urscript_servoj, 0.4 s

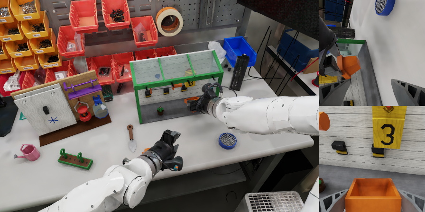R joints 47 -60 -76 -101 140 -11 -4, 629 -169 108, 79 28 -54, 30 -95 -6, 55. L joints 52 -47 -33 -133 40 36 -42, 445 -67 108, 70 -58 -43, -39 20 -90, 46. Camera -8 10 774, 69 -3 -73, -8 -100 -3
servoj([0.8277, -1.0439, -1.3183, -1.7657, 2.4452, -0.1895, -0.0651]) # right
rq_move(87) # right
servoj([0.9082, -0.8163, -0.5674, -2.3211, 0.6906, 0.6341, -0.7355]) # left
rq_move(113) # left

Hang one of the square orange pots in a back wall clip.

servoj([0.5430, -1.1838, -1.2403, -1.6974, 2.4134, -0.6438, -0.3431]) # right
rq_move(212) # right
servoj([0.9384, -0.7312, -0.8342, -2.3027, 0.2956, 0.5972, -0.8645]) # left
rq_move(111) # left
